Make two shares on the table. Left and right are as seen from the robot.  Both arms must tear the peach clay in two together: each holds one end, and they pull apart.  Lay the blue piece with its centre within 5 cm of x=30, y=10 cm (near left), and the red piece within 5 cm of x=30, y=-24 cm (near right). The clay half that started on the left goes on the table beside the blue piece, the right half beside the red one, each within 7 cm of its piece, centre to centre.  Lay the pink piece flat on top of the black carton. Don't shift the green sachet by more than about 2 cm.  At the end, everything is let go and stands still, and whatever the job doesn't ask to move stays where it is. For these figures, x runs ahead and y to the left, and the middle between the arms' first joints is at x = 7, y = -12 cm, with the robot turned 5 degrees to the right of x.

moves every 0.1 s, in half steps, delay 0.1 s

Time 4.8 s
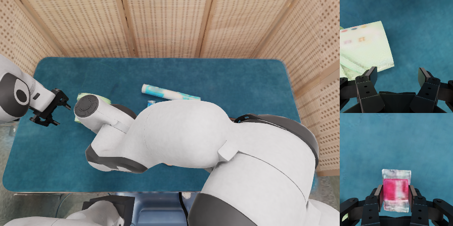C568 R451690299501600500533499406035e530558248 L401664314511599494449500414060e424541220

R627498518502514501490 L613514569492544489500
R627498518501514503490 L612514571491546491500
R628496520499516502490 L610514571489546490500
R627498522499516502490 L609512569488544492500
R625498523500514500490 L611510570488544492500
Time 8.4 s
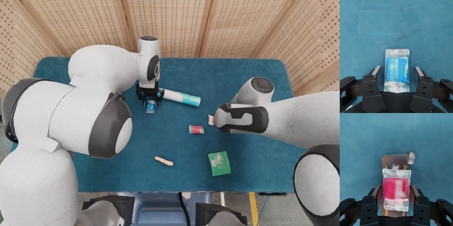C568 R570701320500600500486500401045e564551245 L476706341496591459400500509041e454573276

R473458496 L503500499500500500464
R453442491500500496500 L501502498498498499468
R417450479498496481508 L501500498500498500468
R397466474495490469508 L501500498500498500468
R385494475496488458505
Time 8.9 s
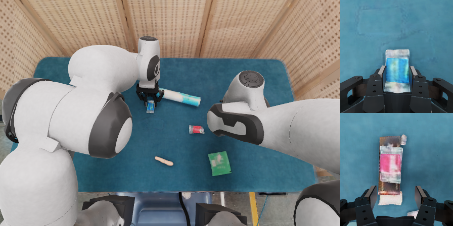C568 R558690318509600499489500401058e558547237 L476706342496591459400500508032e454573276

R392502480497490456500
R405516485499492462500
R408528484499492470500
R443534490500496487500
R468534493
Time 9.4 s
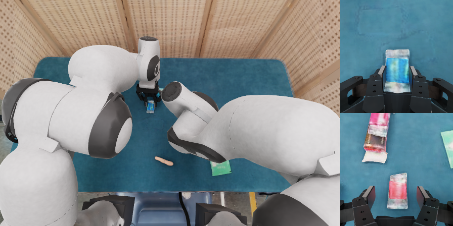C568 R529694311541591499498500400060e546549241 L476706341496591459400500508032e454573276

R495520502
R499508502
R496502503
hold
hold
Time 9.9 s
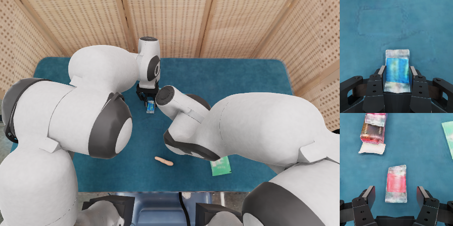C568 R529696311540591499498500400060e545551244 L476706341496591459400500508032e454572276

hold
R504520500 L497486496
R513538500 L496470494
R517548502 L481434475500496500490
R516544503 L469410458500490500490
R509526504501500498460 L443424421500474500490
R508518502501500498460 L429452399501460498490
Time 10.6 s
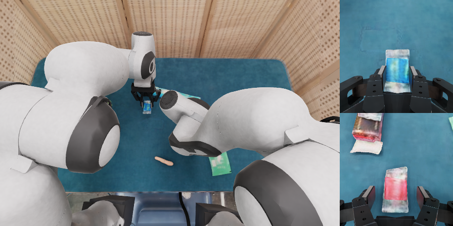C568 R532704311540591499498500400058e545554249 L472693334499591459400499501032e450563267

R502508501500500500460 L416488385501454498490
R502502501500500500460 L418496389503452499490
R499500502500500500461 L423496393503452499490
R500502500500500500468 L424496392503454499490
R500502500500500500468 L423502389502454501490
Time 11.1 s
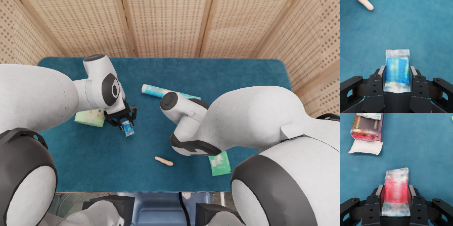C568 R532706311541591499498500400032e544555251 L451689305517591462409499458032e437547246

R500502500500500500468 L425508390502454501490
L444534397503460499490
L457556401503468499490
L486566433502484501490
L504562464
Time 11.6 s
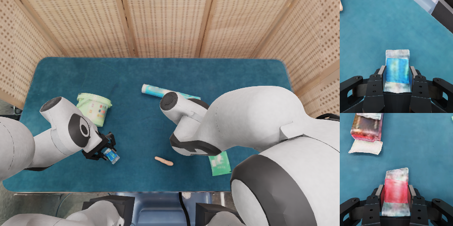C568 R532706311541591499498500400032e544556251 L436697276530591471430500429032e429542231

L512540497
L508524502
L501506507503500499520
L499502506503500499520
L500502504500500500520
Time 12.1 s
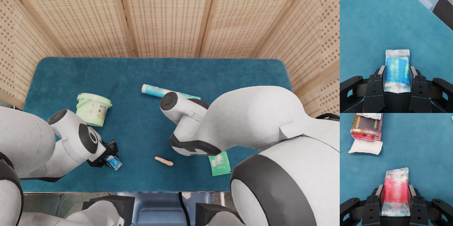C568 R532706311541591499498500400032e544556251 L437705272529591472431500428040e432544240

L500502504500502500512
L501500507
L500500509
L498500508
L500500504
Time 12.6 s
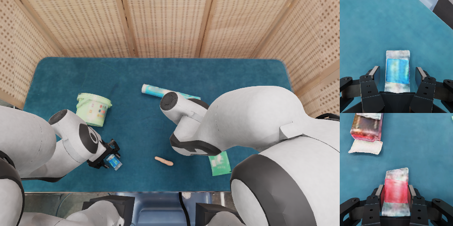C568 R532706311541591499498500400032e544556251 L437705273529591471430500428052e432544240

hold
hold
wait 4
R499486497 L496486505
R498472495 L491470509
R492436471500496500490 L484444519499492497500
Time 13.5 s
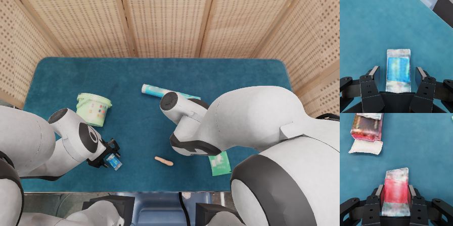C568 R532705311541591499498500400032e544554249 L437704274529591471430500429052e431544238

R485410448 L481432522497484496500
R469418409500486500490 L485428526492460489500
R459444384498476499490 L495430529486440482500
R454482366498472499490 L507444530491450482500
R456496372500472500490 L515454532495464488500
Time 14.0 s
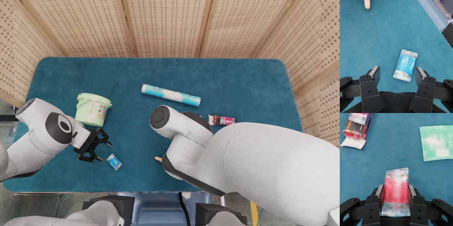C568 R525690292541591505512500401032e545545229 L433687280545586478457500410052e425541222

R474530389500478500490 L518478518498482495500
R489558399500484500490 L508494506
R509570444500492500490 L501504498
R518562482
R517536511
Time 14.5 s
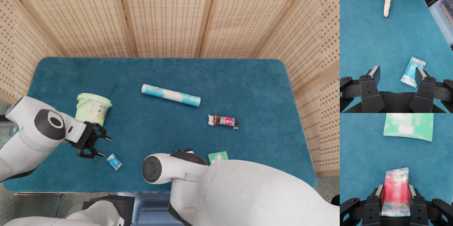C568 R521703268540591510527499404032e542544225 L435683283551584482467500406052e424541218

R510520507
R504504502502498501520
R504502502502500501520
R504500500500500500520
R502498501501500498514
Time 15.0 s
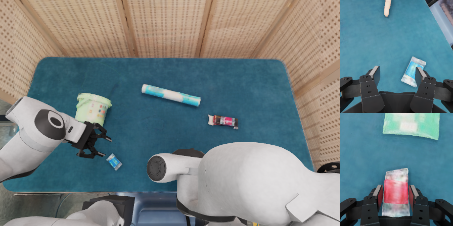C568 R522706269539592511527500404042e541546231 L435683283551584483467500405052e424541218

R501496503501500498506
hold
hold
hold
hold
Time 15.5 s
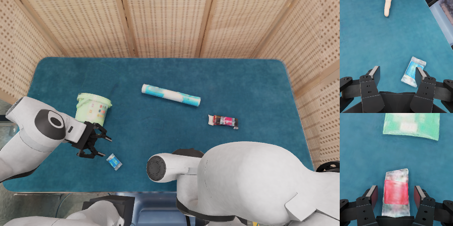C568 R522706269539591511527500404052e541546232 L435683283551584483467500405052e424541218

hold
hold
hold
hold
R496486500
R489472504
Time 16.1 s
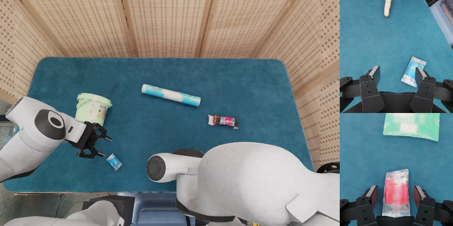C568 R522705269539591511527500404052e542545228 L435683283551584483467500405052e425541219

R485452504498504504500 L521504499498502499493
R481444502498510508500 L541508498497502496493
R476444499496530522493 L580516495497504492500
R470448498494548535493 L602520496496504489500
R455466500496556545494 L620528492496504489500
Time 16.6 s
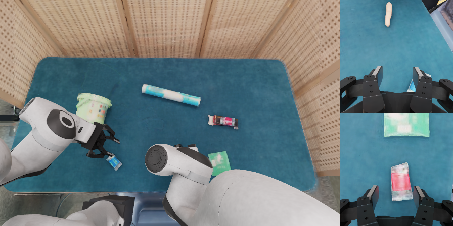C568 R516692270526596502505501400045e546542214 L450685282555581479465500406044e428541224

R445480502501560547500 L623534494496504489500
R442508496507552541500 L614540489496504489500
R446522496507544535500 L605544489497502492500
R456534494506524519500 L575536492
R462536497503508508500 L553526492
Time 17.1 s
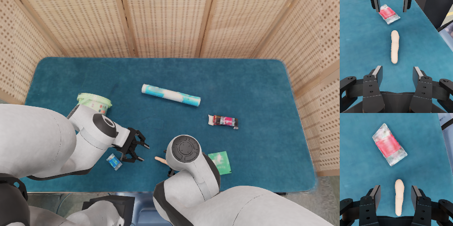C568 R504692270496600502464500407045e548541210 L476695279560576475462499407044e437544237

R481522502 L521508499
R493506505 L505500503
hold
hold
hold
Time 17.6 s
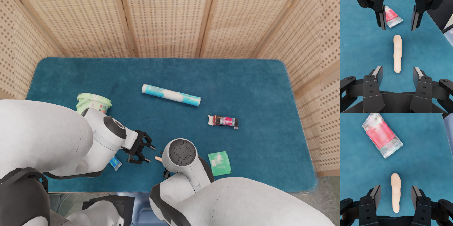C568 R501695270493600503462500407045e544542217 L480697278560576476463500407044e440545240

hold
R500520500 L514512494
R500540500500498500500 L528528489499498497500
R499554502 L536542486
R499552506 L534544490
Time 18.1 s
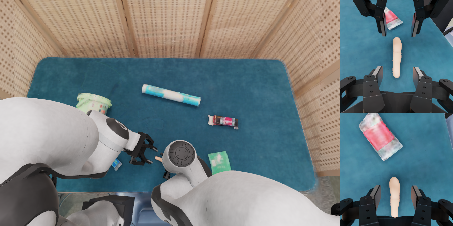C568 R501700270494600503463500407045e542544222 L483700276561575475463500407044e442546243

R496532507500498500460 L524526496502498501460
R495520502500498500460 L515516496502498501460
R495506502500500500460 L505506498500500500460
R497504501500502500467 L503504499500500500470
R499502502500500500476 L502502501500500500479
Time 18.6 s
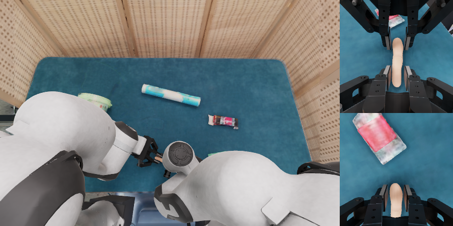C568 R501706270494600502464500407020e537547231 L488705275561575476464500407016e447549248

R500502500500500500485 L500502500500500500490
R500502500500500500487 L500502500500500500494
R498502499500500500487 L500502500500500500494
R498482504500500500487 L497484501500500500494
R496464507 L495464502
R509452509 L475456510
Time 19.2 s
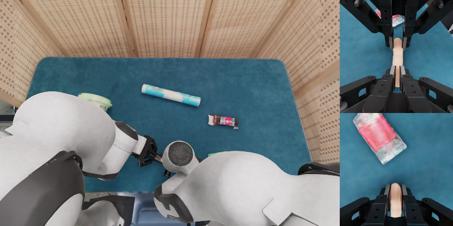C568 R501705271494600502464500407014e538547230 L487704276561575476464500407006e446549247

R523458507 L458462513
R542480501 L439486515
R544490501 L443492517
R538494501 L454492517
R533492505 L458492517
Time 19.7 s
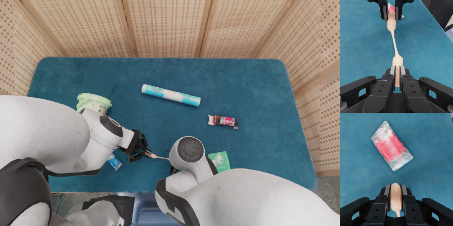C568 R508698272494600502463500407014e544543220 L476698280561576476464500407006e439545242

R520494505 L476494508
R506496501 L492496503
L505496498
hold
hold
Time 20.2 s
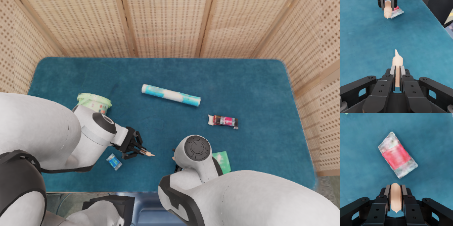C568 R511698273494600502464500407014e545542219 L472697282561575476464500407006e438545242

hold
hold
hold
hold
hold
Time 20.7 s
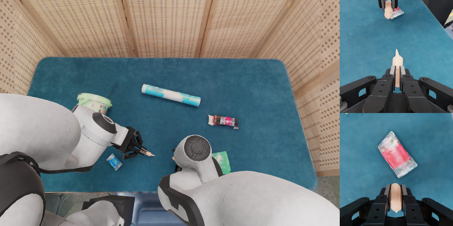C568 R511697273494600502464500407014e545542218 L472697282561575476464500407006e437545242

hold
R507500508500490500490 L480500504500510500494
R514500516500482500490 L460498509500520500494
R519502529500466500490 L421496521498536499494
R516502537500450500490 L396496527498552499494
R515506532497444501490 L384508523497544501494
R519508525498442499490 L389520517498532499494
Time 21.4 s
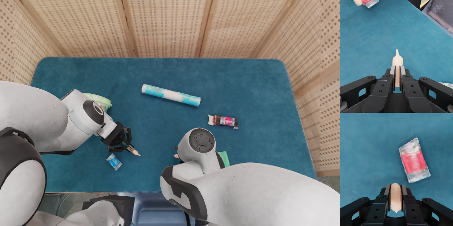C568 R514697279493600500500500400014e546543221 L452696286549576458435500424006e435548248

R522512519500452500490 L436538491499516497494
R520516519500462500490 L478544481
R520520514500480500490 L510534485
R519522511500494500490 L509522491
R513526504 L502508501500500500523
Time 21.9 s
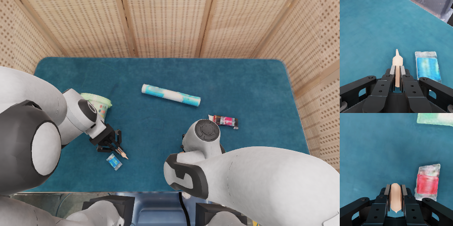C568 R519700282493600498528500404014e546544227 L444704283546576454430500429006e434552257

R511528505 L500506500500500500523
R505524507 L500506500500500500521
R503520508 L500504500498500499512
R500512504500500500516
R501508503500500500516
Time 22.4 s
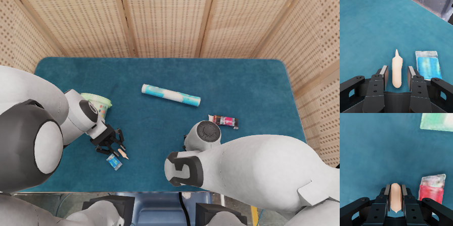C568 R521706283494600498528500404014e544546233 L444705283546576454430499429029e435552257

R501504503500500500516
R501504503500500500508
R501504503
R501504503
hold
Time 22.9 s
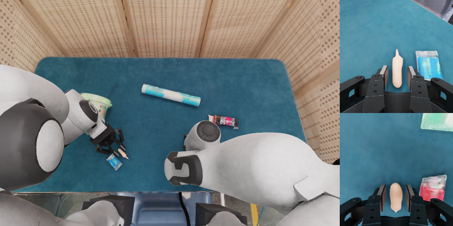C568 R521706283494600498528499404029e544547234 L444705283547575454430499429029e434553258

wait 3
R500490500 L496492503
R500478500 L493482505
R502448501 L484458514
R504426497 L480438519
R504412495500500500533 L473424523500500500534
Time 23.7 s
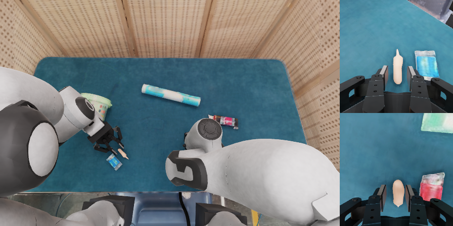C568 R521700284493600498528500404029e546545228 L442700285547575454430500429029e433551255

R505414494500500500533 L472424522500500500534
R506434496498500499530 L479442516499500502529
R505452498498500499522 L486458511499500502520
R503478499498500499514 L496484503499500502511
R501492498500500500505 L498496499
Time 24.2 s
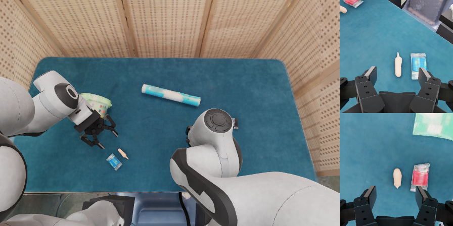C568 R522683284493600498529500404059e553540206 L437685290547575454430500428061e429546245

hold
hold
hold
hold
hold
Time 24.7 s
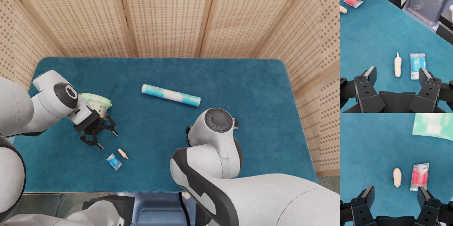C568 R522683284493600498529500404062e554540205 L437685290547575454430500428062e429546244

hold
hold
hold
hold
hold
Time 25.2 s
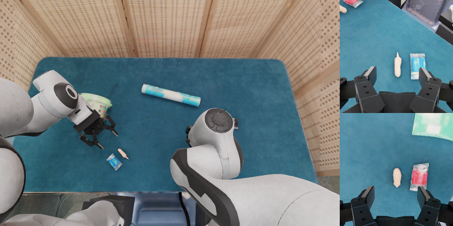C568 R522683283493600498529500404062e554540205 L437685290547575454430500428062e429546244

hold
hold
hold
hold
hold
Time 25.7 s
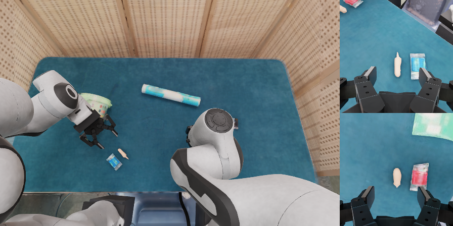C568 R522682283493600498529500404062e554540205 L437685290547575454430500428062e429546244

done
